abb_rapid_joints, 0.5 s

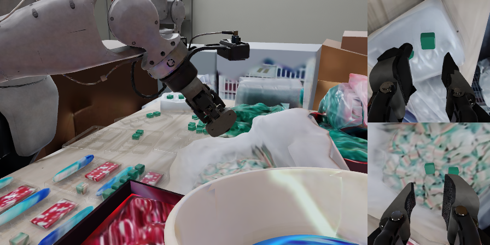R joints -49 -67 48 -91 -55 10 62, 535 -68 150, 55 32 -77, 50 -87 0, 30. L joints 140 62 -70 -112 48 -1 8, 249 433 99, 0 0 -100, -97 24 0, 29. Camera 627 -610 352, -28 90 -34, 96 30 -1
T_ROB_R: MoveAbsJ [-48.5,-67.1,47.5,-90.9,-54.9,10.2,61.9], vmax, fine, tool0;
T_ROB_R: g_MoveTo 30.2;
T_ROB_L: MoveAbsJ [139.6,61.5,-70.4,-111.7,48.4,-0.9,8.0], vmax, fine, tool0;
T_ROB_L: g_MoveTo 29.4;

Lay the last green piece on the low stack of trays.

T_ROB_R: g_MoveTo 31.1;
T_ROB_L: MoveAbsJ [133.8,63.5,-68.7,-115.1,48.1,-2.6,8.9], vmax, fine, tool0;
T_ROB_L: g_MoveTo 30.0;
